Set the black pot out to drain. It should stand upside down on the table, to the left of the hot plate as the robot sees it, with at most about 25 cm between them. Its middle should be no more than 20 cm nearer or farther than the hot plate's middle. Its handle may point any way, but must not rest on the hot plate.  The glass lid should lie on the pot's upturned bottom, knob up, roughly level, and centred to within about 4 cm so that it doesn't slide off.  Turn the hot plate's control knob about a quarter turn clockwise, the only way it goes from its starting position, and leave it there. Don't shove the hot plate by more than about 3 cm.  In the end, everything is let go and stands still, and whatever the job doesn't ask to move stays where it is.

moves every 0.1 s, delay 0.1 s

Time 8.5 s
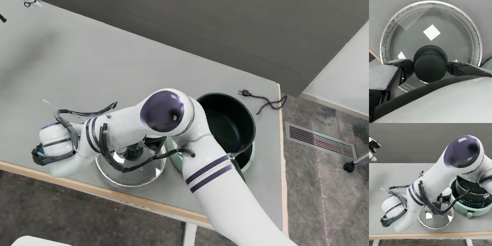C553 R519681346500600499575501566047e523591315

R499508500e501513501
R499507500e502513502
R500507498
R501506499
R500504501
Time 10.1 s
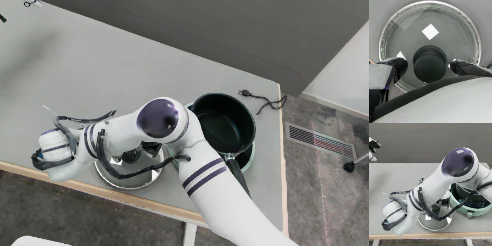C553 R519686346500600500575500566067e523596315

R500492499500500500505
R500484500e506491504
R501478500e507486504
R505475499503503502500
R508476498505505504500
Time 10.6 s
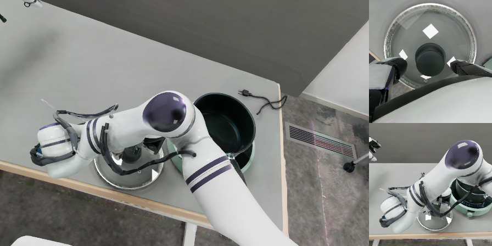C553 R519679346499600501576500565068e524593316

R515482495507507505500
R519487494509509506500
R523492491510510506500e509484503
R523494491511510507500e506484501
R523494493511509507500
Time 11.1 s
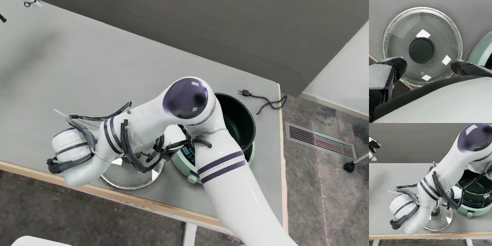C553 R526673344490598517585500553068e529586318

R524494492511510508500
R525495490511511507500
R524496490510510507500e501490498
R523497490510510507496e499488497
R522495492511510508500
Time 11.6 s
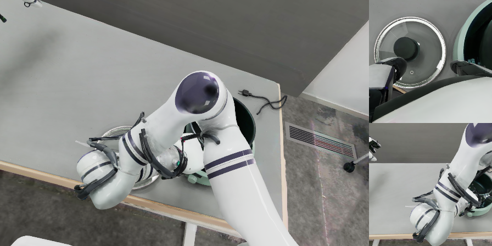C553 R537670341481589542594504535068e533583319

R522496491511510508500
R524497490510510507500
R524498489510510507500
R523497488510511507500e500503501
R523495485510509506500e493506498
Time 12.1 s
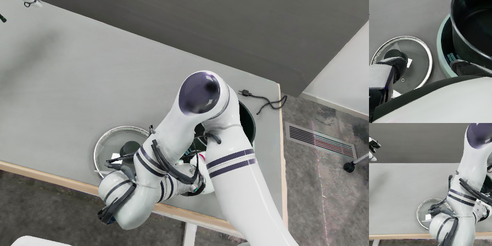C553 R549667337479571567598514516068e533584319

R521492483512507505500
R520489477513505501500
R518487472514503498500
R515485469515501497500
R514484468515500496500
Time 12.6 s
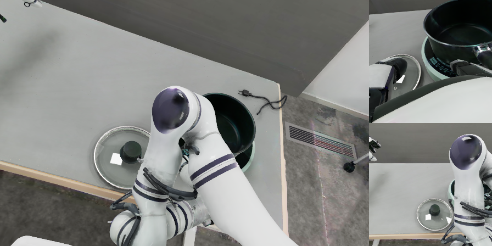C553 R560660328486547587598517506068e525593315

R514484467514499495500e474551473
R514484468515500496500e482554472
R515485467514501496500
R515485467515501496500
R519492468515501496500
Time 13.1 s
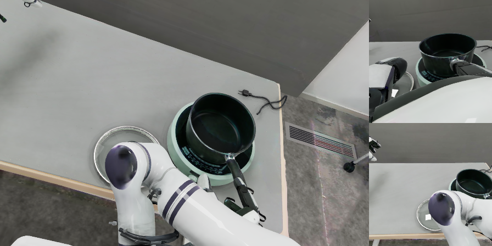C553 R569649313491516598599510507068e513615302

R522500470515502496500e510550472
R526509473515503497500e522550479
R527515478513503497500
R524515482510502497500
R520512486508502497500e529530492
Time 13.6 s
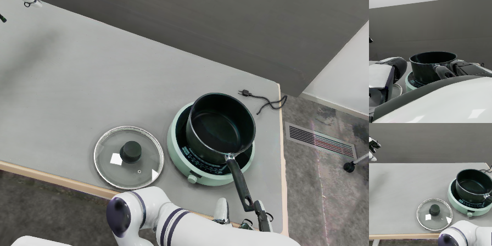C553 R580650302494490599600504506068e518636290

R516511489507502498500e529525496
R514508492506502497500
R512506493505501498500
R509505495504501499500
R507504496
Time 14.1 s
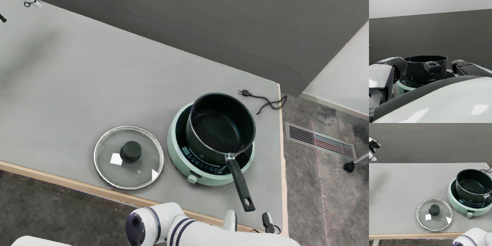C553 R586655298496479598600501505068e528645287

R506504497502500499500
R506504496502500499500
R506504496503501499500
R505503497
R503502498
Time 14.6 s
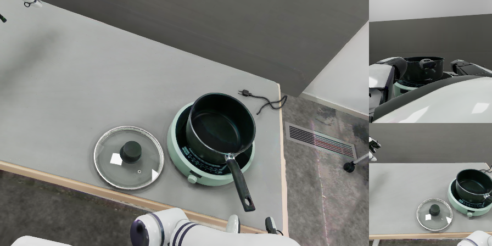C553 R589657296496475597600500504068e531647285

R502501499
hold
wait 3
R500500503
R499500506501499499500
R497500514501498499493
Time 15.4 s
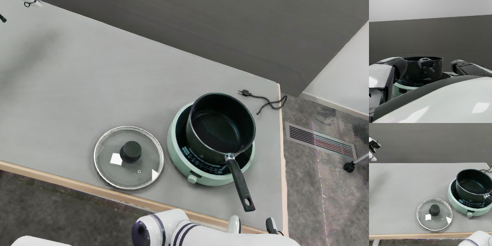C553 R590658296496475597600500504068e531648285

R496500520501497498493
R496500524501496498491
R496500525501496497494
R497499516501498498500
R498498514502496498500
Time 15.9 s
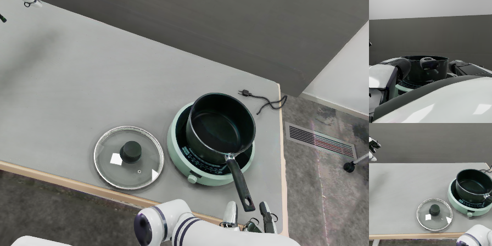C553 R588659306490475596600496509059e532646289

R498499514501495497500
R498499514501495497500
R499499511501497498493
R499499510501497498493
R498499509501498498495e496499499
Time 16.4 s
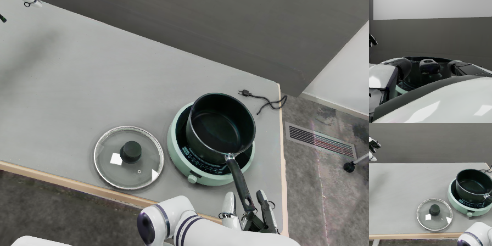C553 R587659312483474595598492516056e533646290

R498499508500498498500e495498499
R498499506
R499499506500498500500
R499500507
R499500505500499499460
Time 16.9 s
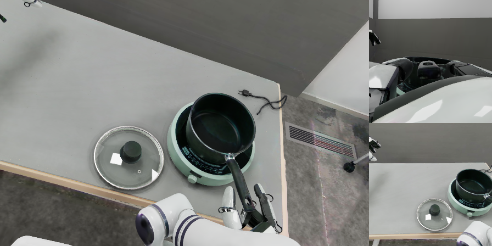C553 R587658315479474594598490519053e532646290

R500499502501500499460
R500499500501500500460
R501500500500500500480
R501500500500500500480
R501500500500500500480
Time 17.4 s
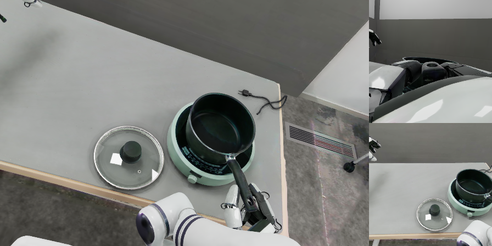C553 R586658316478474594597489520025e532645291

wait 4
R499495502498501500490
R499490504496501499490
R496477510493501498490
R494468514490501498490
R490462519488502498490
R487461521488503498490
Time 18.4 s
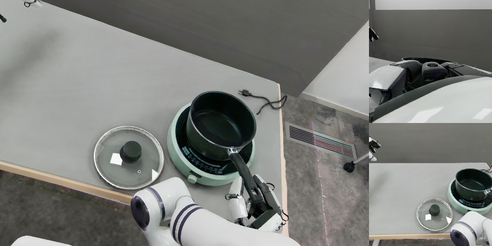C553 R585650320480486597598490519025e528637297

R481463523489506498490e487442537
R477465524490509499490e493429538
R474465526492510501490
R473464527493510501490
R477464530493508502490
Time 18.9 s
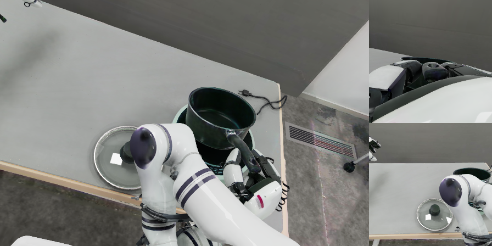C553 R576635330496511599599489506025e523606312

R482464533493506502490
R491465536492503503490e531414498
R497467538491501504490e538417489
R500468537491500504490
R501470536491500504490
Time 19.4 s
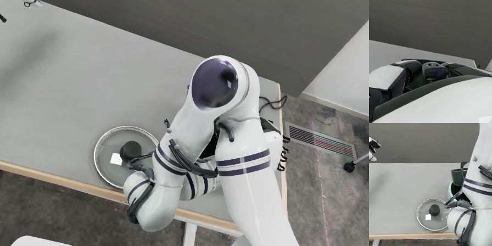C553 R571621345503534594599488501024e536568315

R502478526495501504490e531459480
R503483516499502504490e512469478
R501488509
R500491505
R500495501
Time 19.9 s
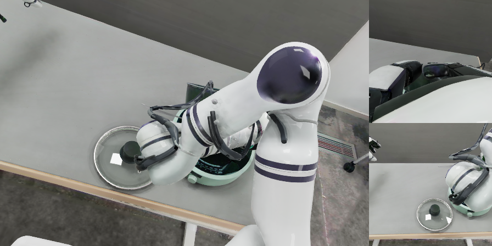C553 R571615355502544590600492502024e548552308

R500496501
R500496501
R500496501
R500496501
R500496501
R500496500
R500497500
hold
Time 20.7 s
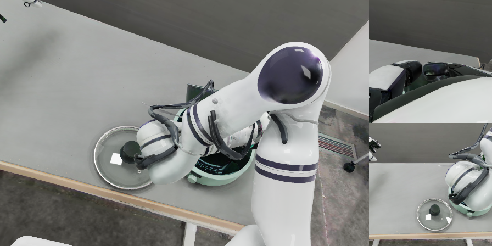C553 R572615355502543590600492502024e549552308

hold
hold
R501498503498498500490
R501497506497497499490
R504495513494494500490e513482484
R505493518491491500490e522477478
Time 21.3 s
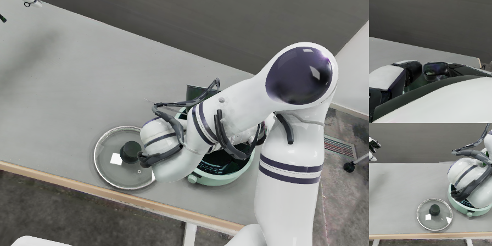C553 R572614356500545589600491504024e550551308

R506492523489489501490
R506491526488487501490
R506491527488487502490
R505491527488487502490
R495488525489486502490
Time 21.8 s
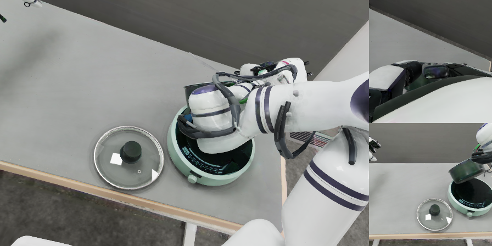C553 R574609369483566573594489531024e570542296

R487486523490485501490
R475482521492483500490
R469480519494483499490
R477484513498489500490
R476485511498489500490
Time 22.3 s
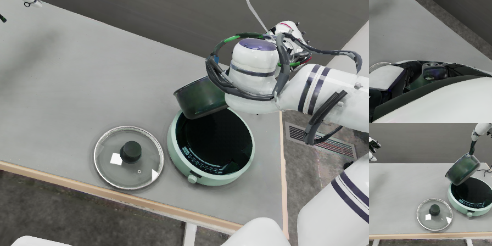C553 R567604377471579554583494555024e580541290

R472485511495485497490
R474485511498488500490
R474484512498489500490
R469486511494485496490
R474487511497488499490
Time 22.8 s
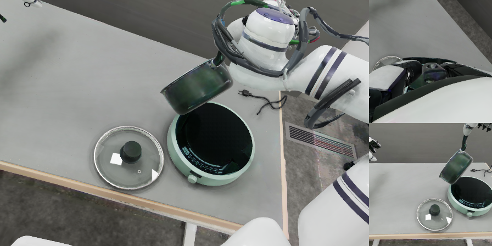C553 R557600381465584541571496570024e581541289

R473489510499488499490
R470494508496484494490
R461495509496481493490
R461497509498481494490
R461499507498481493490
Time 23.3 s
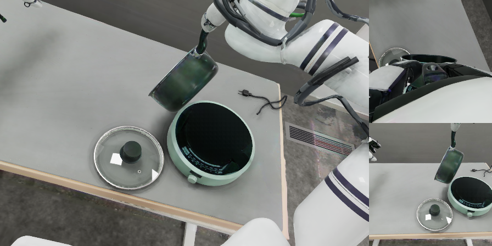C553 R544596384466591524551496586023e578542292

R462500506497481492490
R461500507497481493490
R461500507498481493490
R461500507498481493490
R461499506497481493490
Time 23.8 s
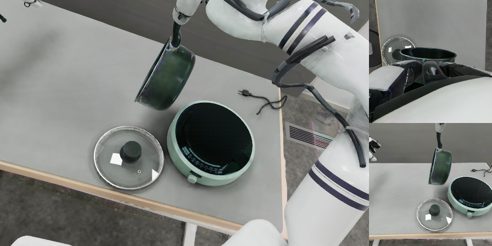C553 R525598387477597507517497599023e571544299

R461500506498482493490
R461502506500482494490
R461506504502481493490
R462508503503481493490
R462510501504481493490
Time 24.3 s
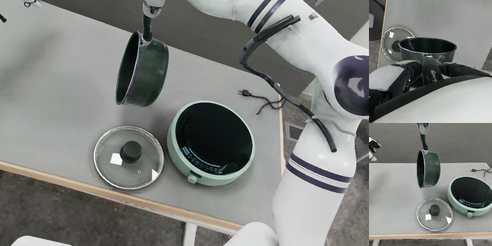C553 R509600388492600500485499599023e563548305

R462511500504481493490
R462511499505481492490
R463511499505481493490
R462511499505480493490
R463511500505481493490
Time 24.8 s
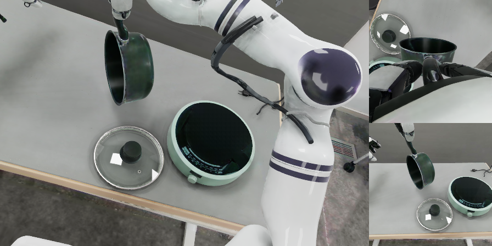C553 R492607387507600506454498589023e557553310

R462512499504481493490
R462512498504481493490
R467515495505482495490
R471518492506482495490
R479522487507482494490
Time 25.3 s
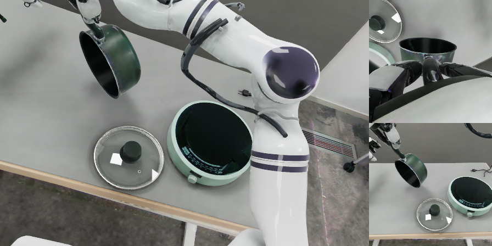C553 R477614386517597518428500569023e551560315

R484524483508483495490
R487524479508486495490
R489521479508489495490
R487516478507492495490
R485515477505494496490
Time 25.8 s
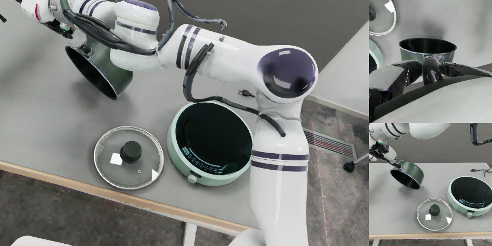C553 R471626377520592532416500554023e551560315

R484514476504497497490
R484514475503498498490
R483516473502498498490
R482518472502498498490
R482522470502498498490
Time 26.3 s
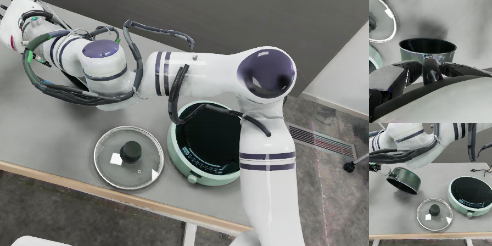C553 R465632367523590538414500552023e545563316

R481526468502497498490
R486522474502498498490
R488524476502499497490
R487527475502499497490
R488527475501499497490
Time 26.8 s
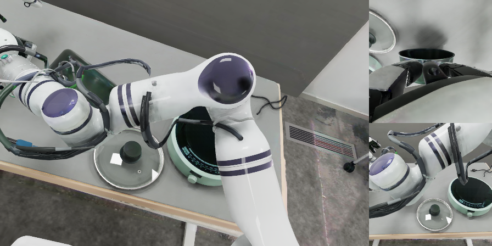C553 R457642355524587543414498551022e533569315

R489528476e480523498
R489530478e481527499
R490529479
R490531479
R490532481498499500490
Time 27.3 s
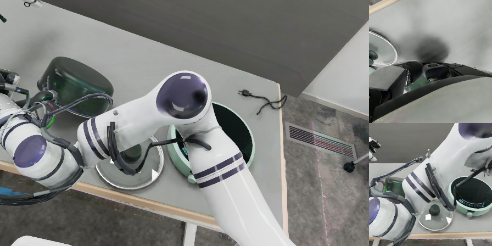C553 R451655345525586544414499551022e523580313

R491530482
R492531483496499501490e494531501
R491533484494499503490e498536502
R493533483493500503490
R494534485492500503490
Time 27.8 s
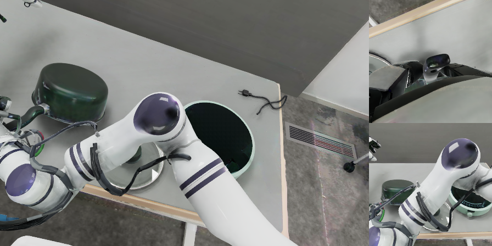C553 R447669337522589540414499550021e519593312

R493536486491499504490
R494532488492499503490e508531503
R496529489492499503490e510530503
R496528490491500504490
R498525491493499503490
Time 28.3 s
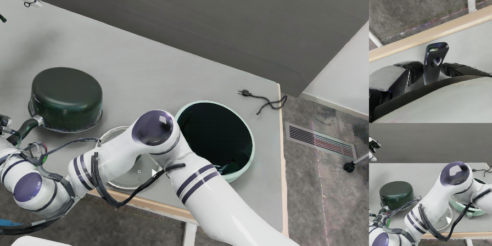C553 R444683333516594529414499551021e521605313

R498520493495499502490
R498517494495499501490
R498514495496499501490
R498510496498499501490e507514500
R499509496498499501490e507514500
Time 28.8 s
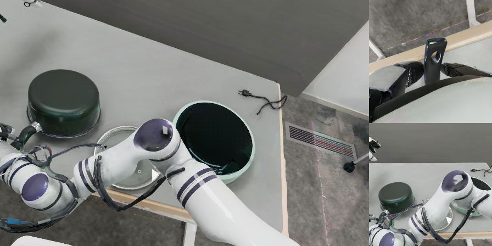C553 R443690331513596523414500551021e523611312

R499509495497499501490
R499510496497499501490
R498507496
R499507496
R499506496498499500490
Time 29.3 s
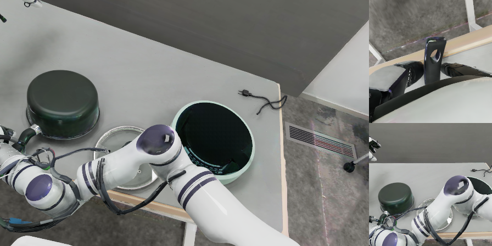C553 R443694331512597520414500551021e525615312

R499504497
R499502497e504505500
R499502497e504505500
R499502497
R499501497
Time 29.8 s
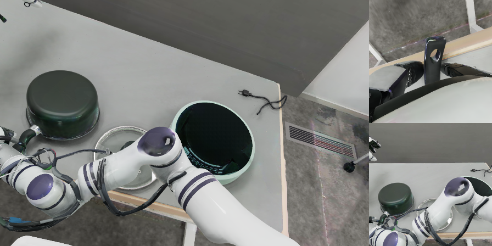C553 R443695331512597519414500551021e526617312

R498501497
R498501497
R499501497
R499501497
R499501497
R499501497
R499501497
R499501497
R498500497
R498500498
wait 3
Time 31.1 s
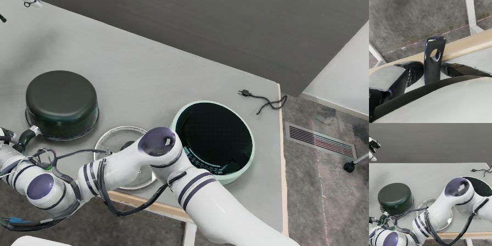C553 R443695330512598519414500551020e526617312

hold
R500500499500500500536
R500500499500500500536
R500500499500500500527
R500500500500500500516
R501500501500500500510
R501500501500500500507
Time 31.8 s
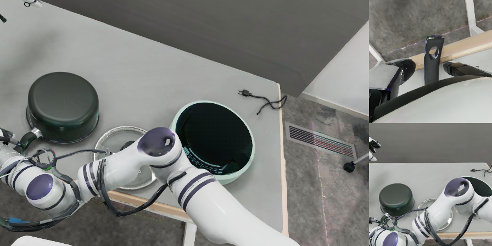C553 R443695330511598519414500550043e526617312

R501500501500500500506
R501500501500500500505
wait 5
R500496501
R500492500
R500483500
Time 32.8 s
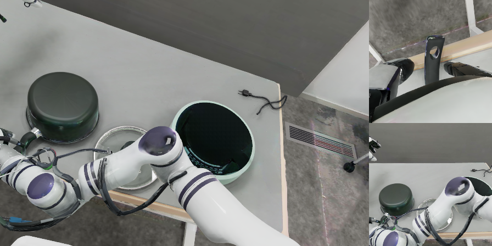C553 R443694330511598519413500550046e526616313

R500477500
R502470501501500501505
R507468502500499501505
R520471505499498501508
R530475510498497501508
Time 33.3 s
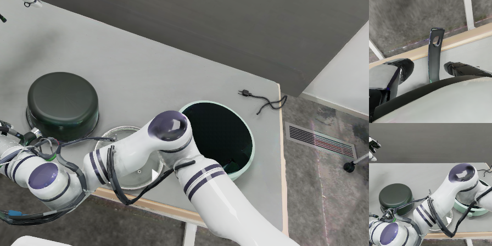C553 R444683329510598518413500549046e527609316

R537483511498497500512
R538488511498496501511e547491516
R538491510497496501509e549494512
R525496507498499501506
R525496507498499500510
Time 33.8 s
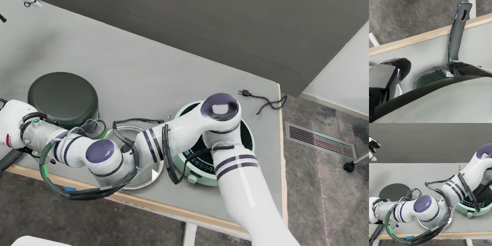C553 R460675333508599515410500543055e547602324

R530494506497496501510
R538493511497497501508
R527496509499499500506
R526498507499498500509
R531498506498496501509
